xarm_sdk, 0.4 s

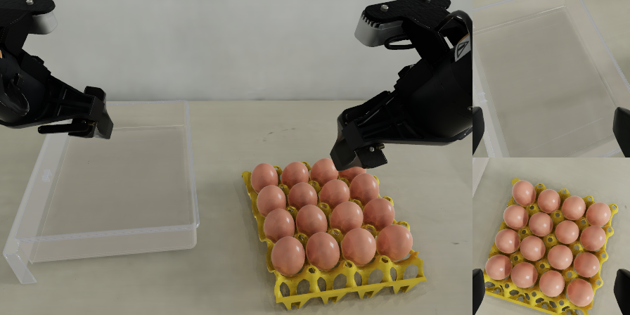R 319 -154 213, 45 20 -87, 41 -91 0, 98. L 382 201 196, 56 -15 -81, -25 -97 0, 98. Camera 14 3 457, 75 -1 -66, -1 -100 1
right.set_servo_cartesian([319.0, -153.8, 212.7, 179.8, -29.9, 24.3])
right.set_gripper_position(843)
left.set_servo_cartesian([381.9, 201.3, 196.4, 179.8, -35.6, -14.2])
left.set_gripper_position(846)

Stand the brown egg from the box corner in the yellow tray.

finish()
